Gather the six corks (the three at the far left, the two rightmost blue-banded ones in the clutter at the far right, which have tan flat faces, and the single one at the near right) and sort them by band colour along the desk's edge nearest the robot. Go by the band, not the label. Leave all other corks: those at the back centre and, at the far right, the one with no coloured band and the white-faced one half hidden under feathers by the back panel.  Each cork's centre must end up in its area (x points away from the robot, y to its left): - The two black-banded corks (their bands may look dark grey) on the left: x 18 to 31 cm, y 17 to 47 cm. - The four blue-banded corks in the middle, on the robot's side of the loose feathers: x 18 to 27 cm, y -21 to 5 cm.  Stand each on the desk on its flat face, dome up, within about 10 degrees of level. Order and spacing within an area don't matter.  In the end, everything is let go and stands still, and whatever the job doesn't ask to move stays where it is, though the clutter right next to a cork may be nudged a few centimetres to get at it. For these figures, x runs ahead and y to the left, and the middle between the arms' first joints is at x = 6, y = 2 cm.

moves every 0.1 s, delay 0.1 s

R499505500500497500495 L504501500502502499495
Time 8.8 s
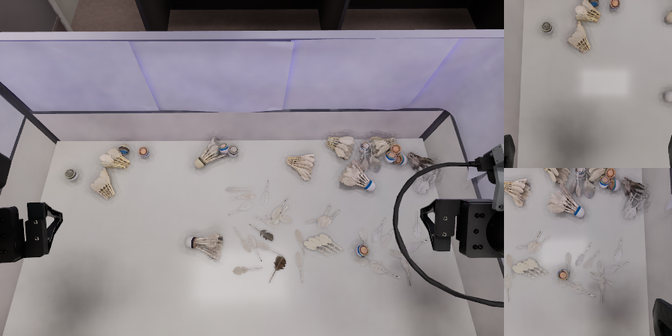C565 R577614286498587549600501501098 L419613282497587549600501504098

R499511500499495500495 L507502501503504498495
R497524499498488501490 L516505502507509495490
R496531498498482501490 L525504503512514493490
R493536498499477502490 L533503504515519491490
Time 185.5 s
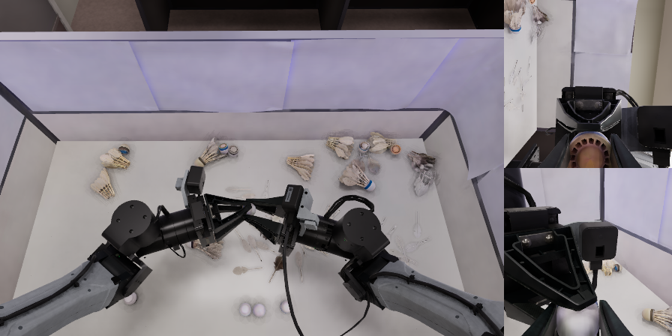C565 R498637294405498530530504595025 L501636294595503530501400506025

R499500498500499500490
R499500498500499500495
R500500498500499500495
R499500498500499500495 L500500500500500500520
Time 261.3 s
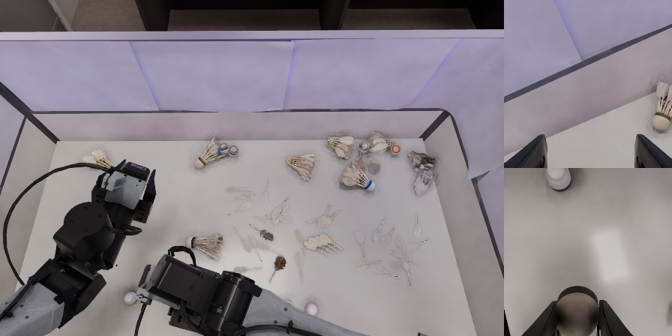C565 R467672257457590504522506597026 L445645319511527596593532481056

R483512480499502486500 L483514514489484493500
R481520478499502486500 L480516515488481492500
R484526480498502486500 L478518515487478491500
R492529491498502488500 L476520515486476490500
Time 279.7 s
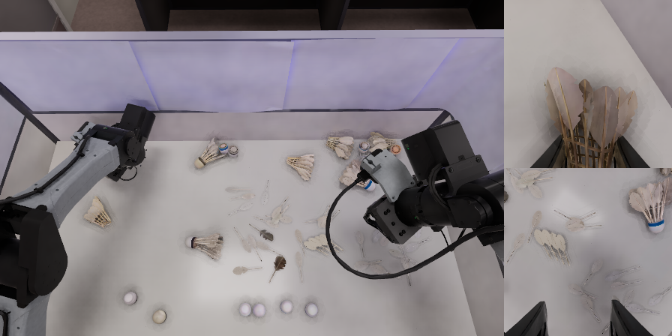C565 R557639294481596522579502561042 L412684343440575529545501589031

R500503500 L514507497
R500502500 L511506497
R500502500 L509505497
R499502500 L506505497
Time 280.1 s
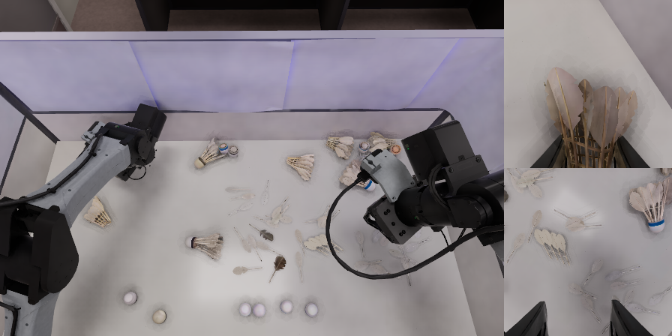C565 R557639294481596522579502561042 L416685343441575529545501590031

R500502500 L502505497
R500502500 L500505497499498501522
R500502500 L500505498499499501522
R500502500 L500505498499499501513
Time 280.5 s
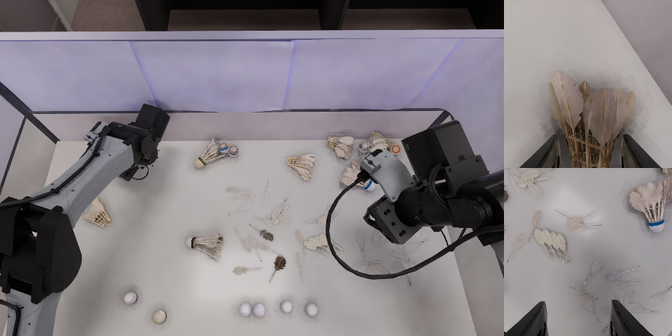C565 R557639294481596522579502561042 L417685343440575529544501590052

R499502500 L500505498
R500502500 L500505498
R500502500 L500504498
R500502500 L502500497
R499502500 L504495496
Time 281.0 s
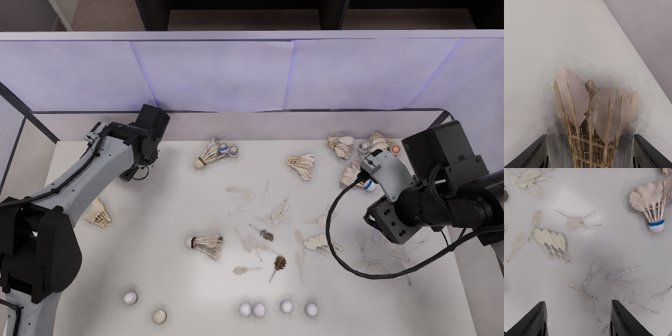C565 R557639294481596522579502561042 L417686342440575528544502590052

R500502500 L510482495
R500502500 L515471493
R500502500 L518461490
R499502500 L518456486
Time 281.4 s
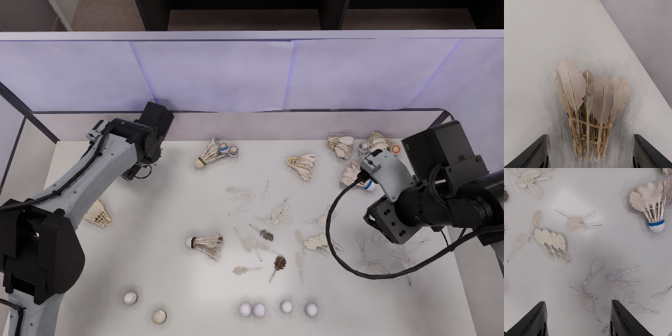C565 R557639294481596522579502561042 L421680342441575529545501590052

R500502500 L511459479497500499500
R500502500 L504462474495502496500
R500502500 L493471465492505491506
R500502500 L489474460490508486506
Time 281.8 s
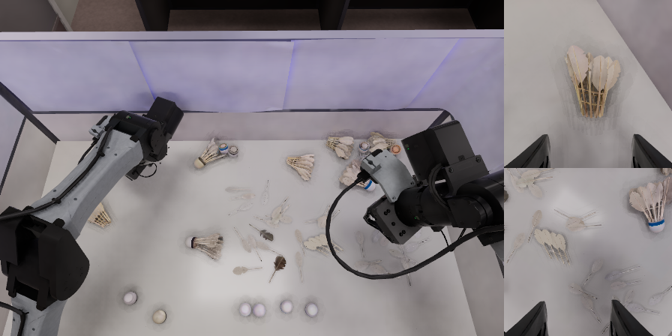C565 R557639294481596522579502561042 L425673335443578526547505588055

R500502500 L487478460489511483500
R500502500 L487481466490513480500
R500502500 L489488467490514479500
R499502500 L492491466489515479500
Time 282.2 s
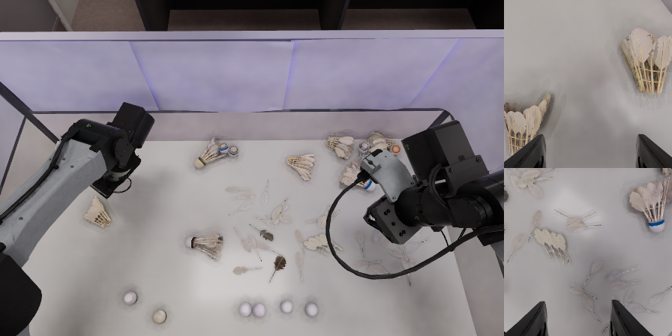C565 R557639294481596522579502561042 L419668321458589518555509583058

R500502500 L499492478494512483500
R500502500 L500491481495512484500
R499502500 L500492482495511486500
R500502500 L498492480495511486500
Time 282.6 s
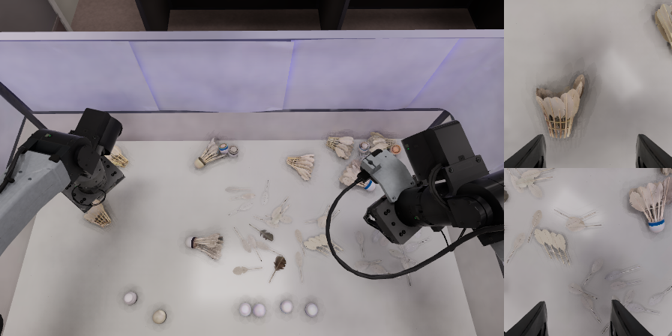C565 R557639294481596522579502561042 L417667313473595513564508577058

R500502500 L498490484497508489500
R499502500 L499492486497507490500
R500502500 L500494488498507492500
R500502500 L499497487497506493500
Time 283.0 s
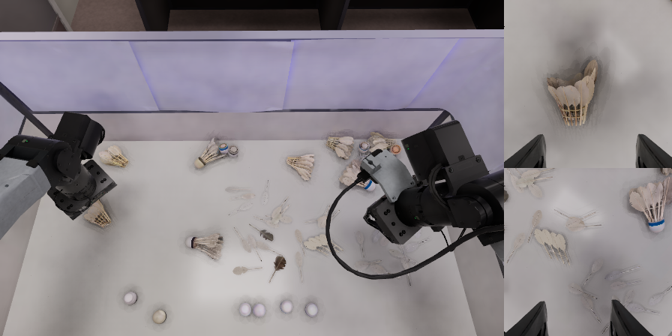C565 R557639294481596522579502561042 L415667309482598509569506572058

R500502500 L498496488498505493500
R500502500 L499494490499504493500
R500502500 L499495492500503494500
R500502500 L500497494501503495500
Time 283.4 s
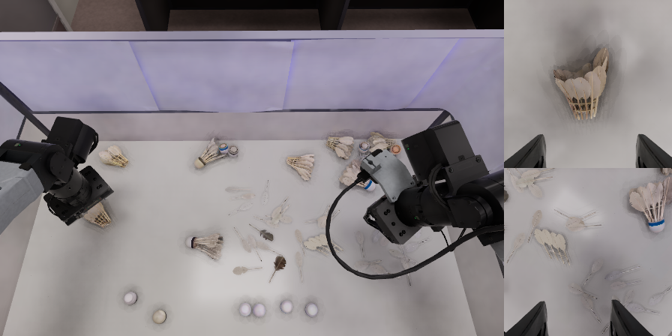C565 R557639294481596522579502561042 L414669306487599506571506570058

R500502500 L500497496502502496500
R500502500 L501495499503502497500
R500502500 L501492501504501497500
L501490502504501497500
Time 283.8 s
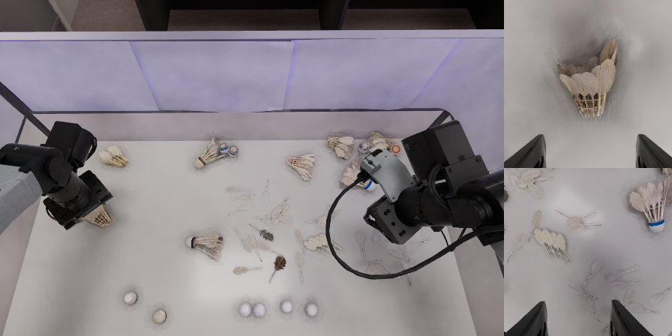C565 R557639294481596522579502561042 L414670304488599504572506569058

L501490502504501498500
L500491501504501498500
L500491501504500498500
L500491501503500498500
L500490502503500498500
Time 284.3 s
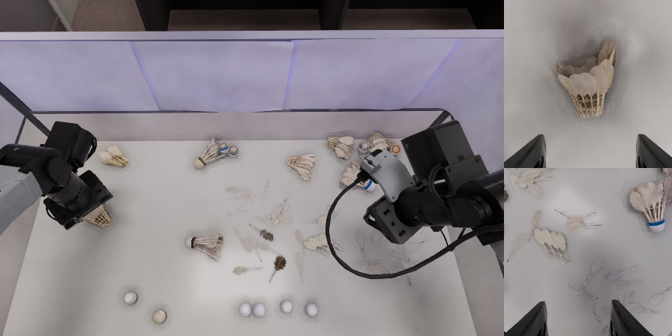C565 R557639294481596522579502561042 L414670304488599504572506569058

L500490502503500498500
L500490502504500498500
L500490502503500498500
L500490502503500498500
L500490502503500498500
L500495501503500498500
L499500501503500498500
L498511501503500498500
L498520500503501498500
L499516501503501498500
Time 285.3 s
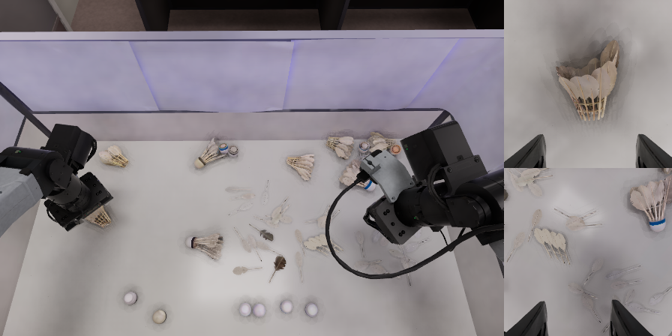C565 R557639293481596521579502561042 L413675303488599504572506569058

L500515504504501498500
L500513507505501498500
L499516505504500498500
L499511504503500498500
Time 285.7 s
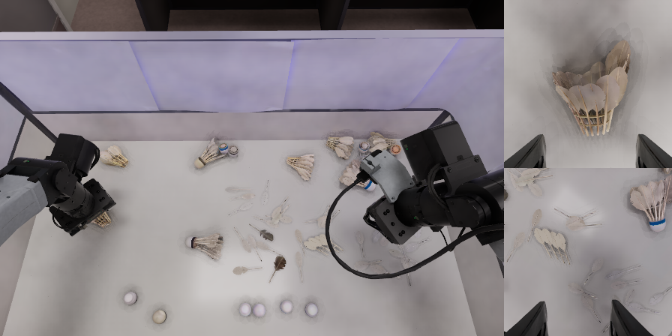C565 R557639293481596521579502561042 L413679303489599506572504569058

L500510505
L500510504
L500513502
L500514501
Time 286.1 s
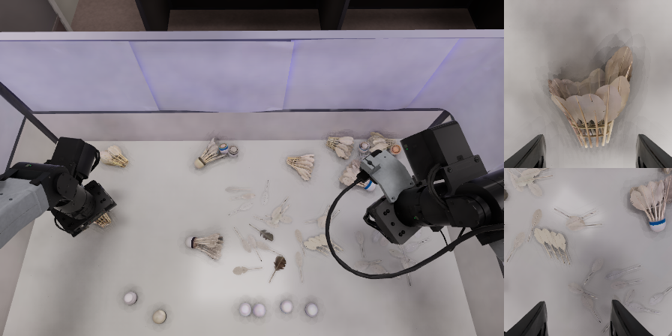C565 R557639293481596521579502561042 L413681303489599507572503569058

L500512501
L500513501
L499514500
L499513499
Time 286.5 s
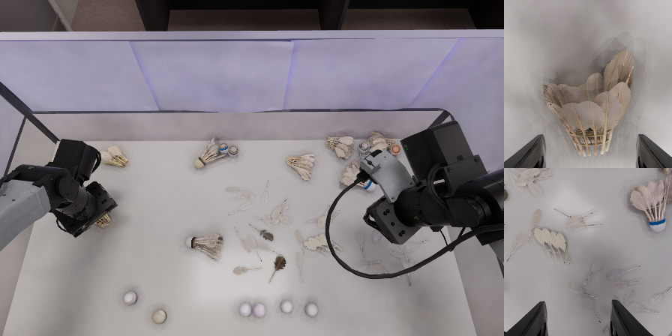C565 R557639293481596521579502561042 L413683304489599508572502569058

L500511499
L500508500
L500507500
L500507499
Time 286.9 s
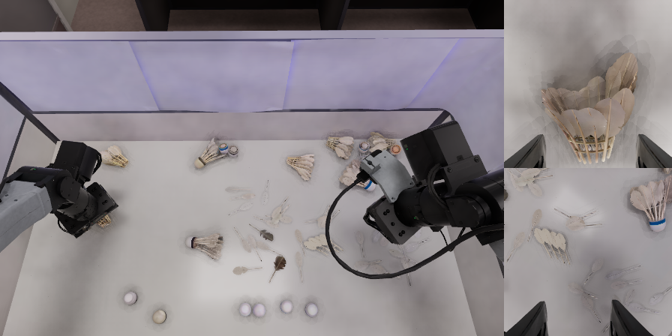C565 R557639293481596521579502561042 L412684304489599508572502569058

L500507499
L500507499
L500507499
L500507499
L500506499
L500504499
L500502499
hold
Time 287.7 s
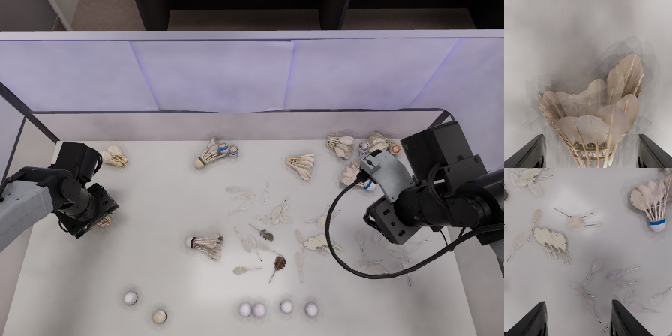C565 R557639293481596521579502561042 L412685304490599507572502569058

hold
hold
L500500500500500501495
L500500499500500501495
L500500499500500501494
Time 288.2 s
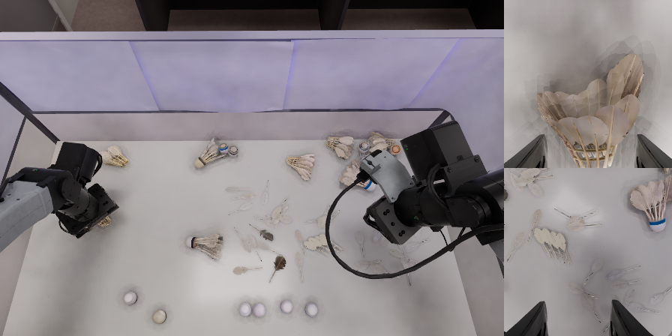C565 R557639293481596521579502561042 L413686304490599507573502569053

L500500500500500501494
L500499500500500501494
L500499500500500501494
L500499500500500500494
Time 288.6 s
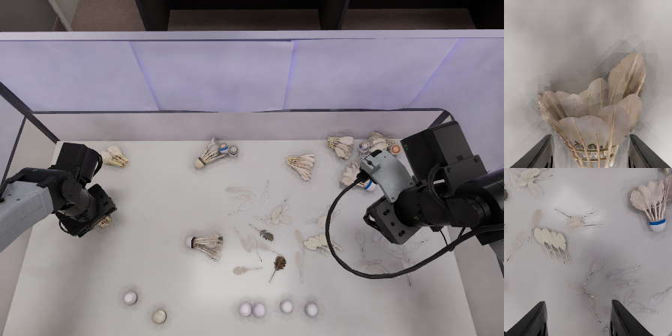C565 R557639293481596521579502561042 L412686304490599507573502569045

L500499501500500500494
L500499500500500501494
L500499501500500501494
L500499501500500500494
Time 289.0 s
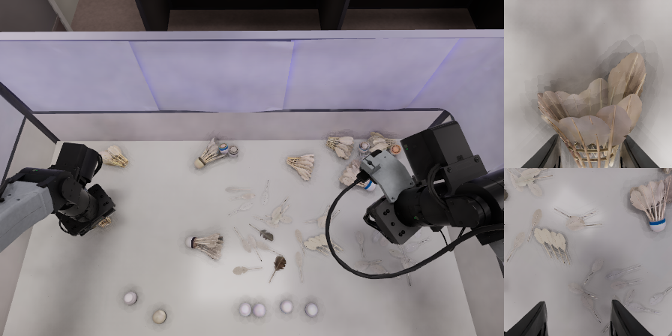C565 R557639293481596521579502561042 L412686304490599507573502569036

L500499501500500500494
L500499501500500501494
L500499501500500501494
L500499501500500500494
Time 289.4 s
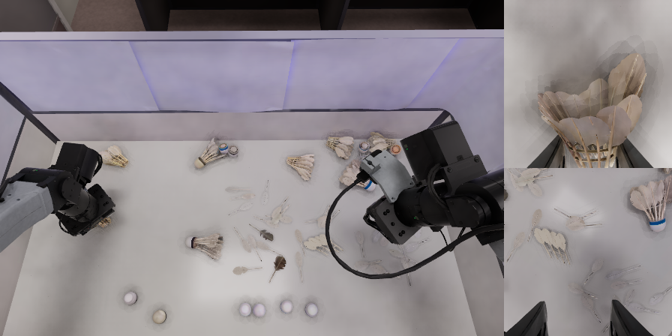C565 R557639293481596521579502561042 L412686304490599507573502569033

L500499501500500500495
L500499501500500500507
L501499504
L501499507500501500500
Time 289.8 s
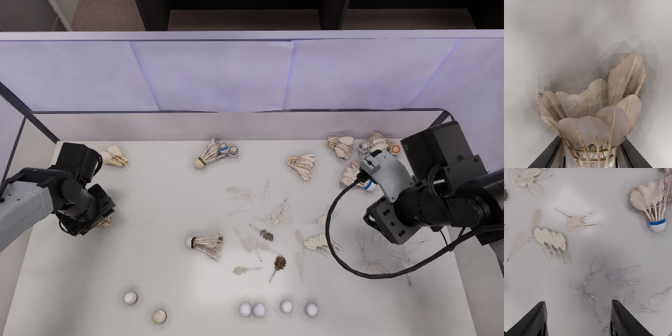C565 R557639293481596521579502561042 L412686304490599507573502569033

L501499513500502500500
L502499518501503500500
L502499520501503500500
L502499521501504500500
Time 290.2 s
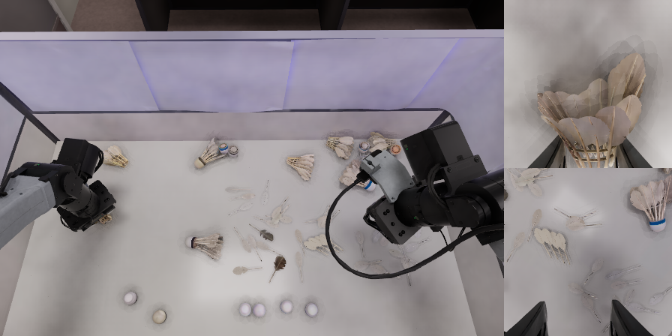C565 R557639293481596521579502561042 L413686308490599507574503567033

L502499521501504500500
L502499521500504500500
L502499521500504500500
L502499521500504500500
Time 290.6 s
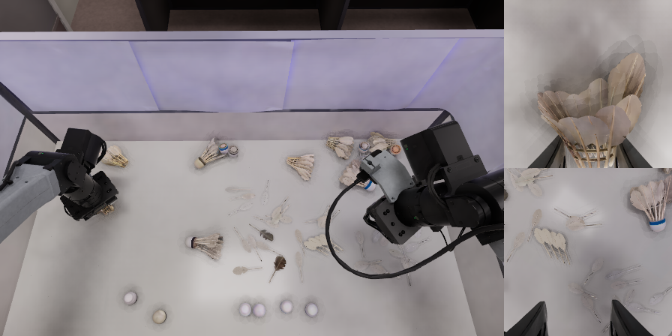C565 R557639293481596521579502561042 L413686313490599507576503565033

L502500519500504500500
L502500518500504500500
L502500515500503500500
L502500513
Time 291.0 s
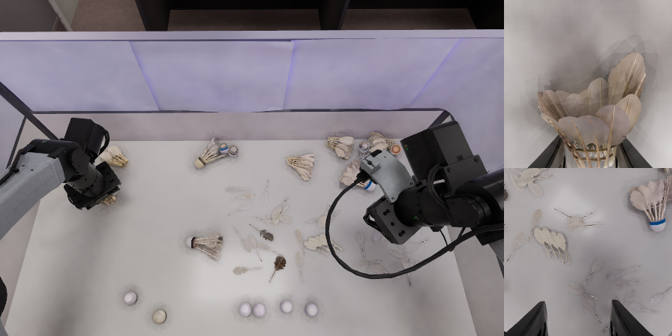C565 R557639293481596521579502561042 L413686319491599508578502562033

L501500508
L501500505
L500500503500501500520
L501500503500501500520
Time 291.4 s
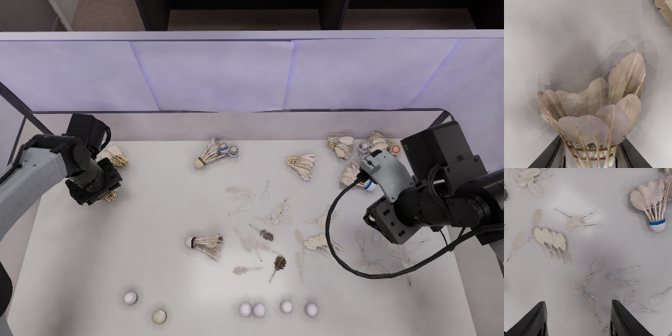C565 R557639293481596521579502561042 L414686320491599508579502561040

L500500502500501500512
L500498503
L500496503
L500496504
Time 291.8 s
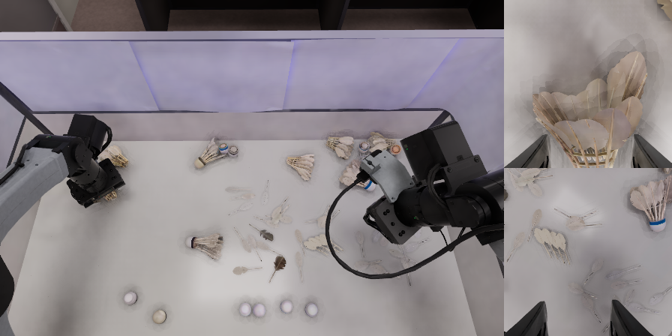C565 R557639293481596521579502561042 L413687320491599507580503560052

L500491504
L500486504
L501472504
L501461502
L501450499
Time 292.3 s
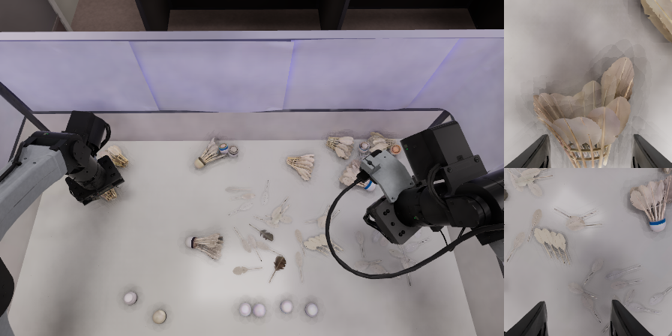C565 R557639293481596521579502561042 L414681322491599508580502560052

L501444495
L504441482
L506440471
L510440457
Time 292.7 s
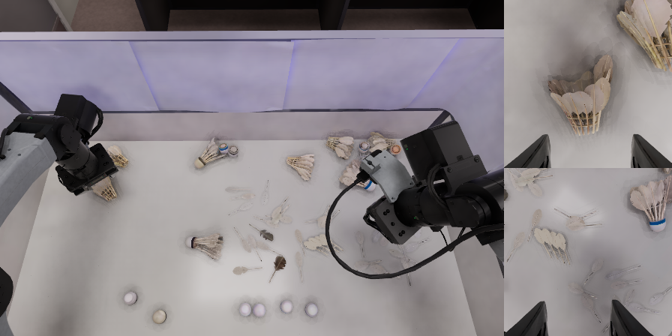C565 R557639293481596521579502561042 L414671321491599507580503560052

L514441451
L517447446
L516454446
L510465456499497500500
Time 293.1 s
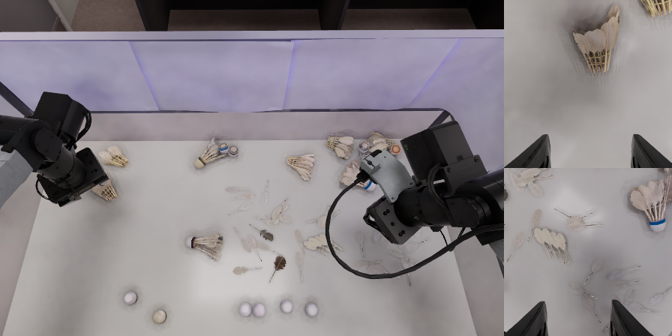C565 R557639293481596521579502561042 L419655308492599510581501559052

L506474465499497501500
L502483477499497501500
L501489484499497501500
L500491489
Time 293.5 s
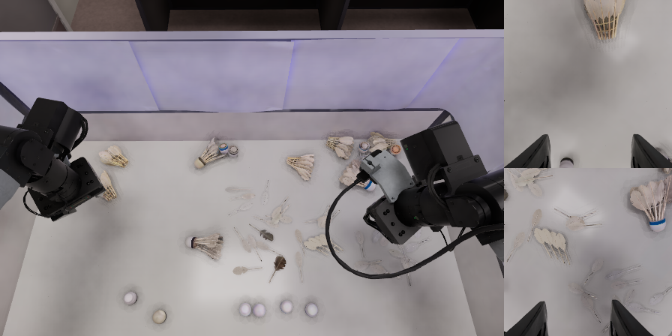C565 R557639293481596521579502561042 L421650302492599508580502560052

L500491491
L500491492
L500491492
L500491493
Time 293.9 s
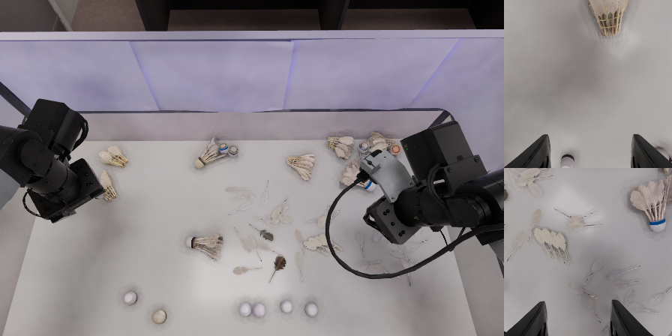C565 R557639293481596521579502561042 L421650301492599507580503561052

L499493495
L499495497
L499497498
L499497498
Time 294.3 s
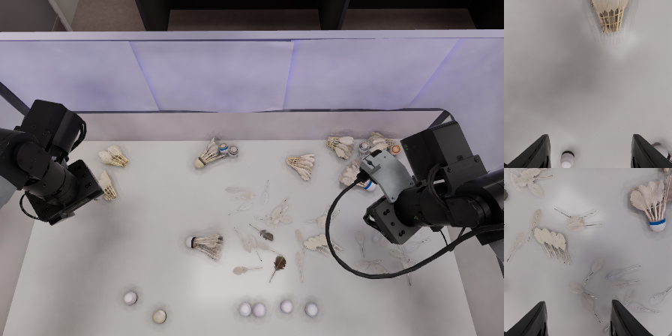C565 R557639293481596521579502561042 L421649300492599507579502561052

L499496498
L499497498
L499497498
L499497499
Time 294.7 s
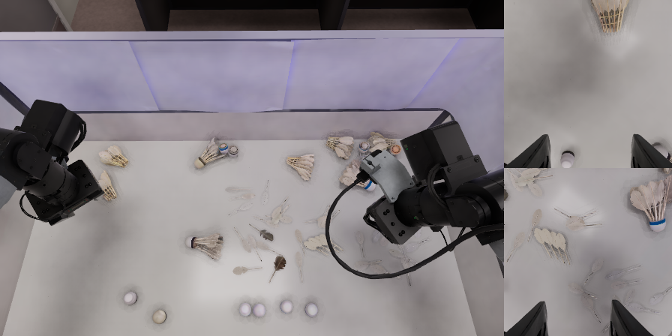C565 R557639293481596521579502561042 L421649300492599507579502561052

L499497499
L499496499
L499496499
L499497499
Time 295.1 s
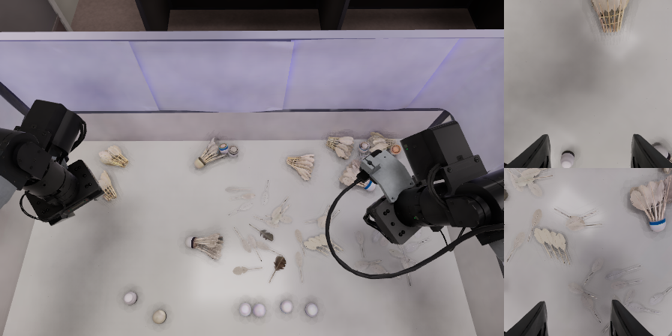C565 R557639293481596521579502561042 L421649300492599507579502561052

L499496499
L499496499
L499496499
L499497499
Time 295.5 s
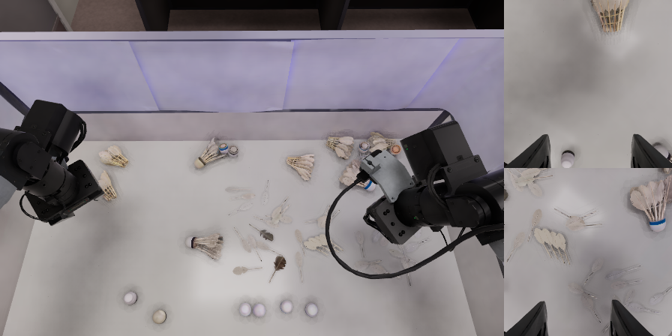C565 R557639293481596521579502561042 L421649300492599507579502561052

L499496499
L499497499
L499497499
L499497499
L499497499
L499497499
done
